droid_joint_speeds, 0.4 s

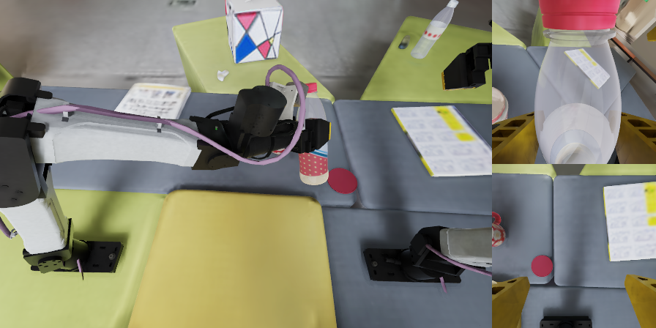R joints -12 78 98 -84 -6 -11, 277 -444 318, 45 1 -89, 1 -100 0, 94. L joints -68 117 86 14 -10 -37, 251 -153 223, 50 -81 -29, -62 -57 54, 65. Camera -79 -18 573, 54 2 -84, 3 -100 -1

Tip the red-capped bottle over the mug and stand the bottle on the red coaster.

[0.00, 0.00, 0.00, 0.00, 0.00, 0.00, 0.00, 0.13, 0.11, 0.05, -0.02, 0.14, -0.68, 0.75]
